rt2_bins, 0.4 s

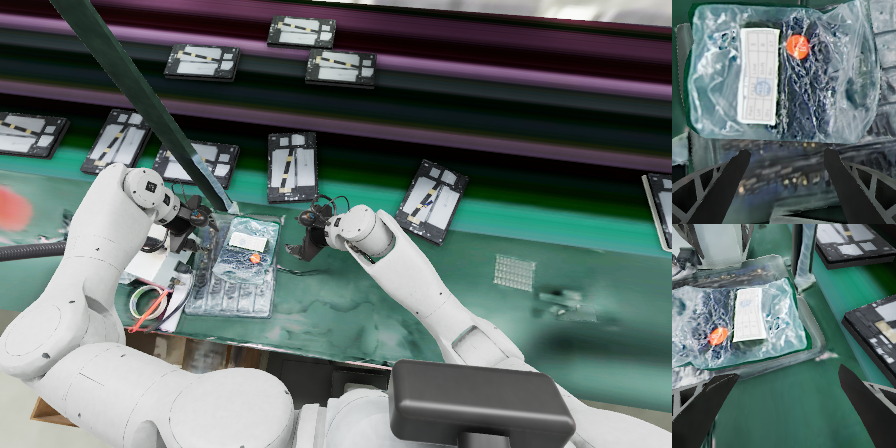R 395 245 91, 19 72 -67, 97 -26 0, 81. L 359 452 80, -3 -31 -95, -100 9 0, 61. Camera 88 104 900, 39 3 -92, 10 -99 0

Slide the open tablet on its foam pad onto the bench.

0 204 80 139 159 128 58 0 128 128 128 128 128 128 68
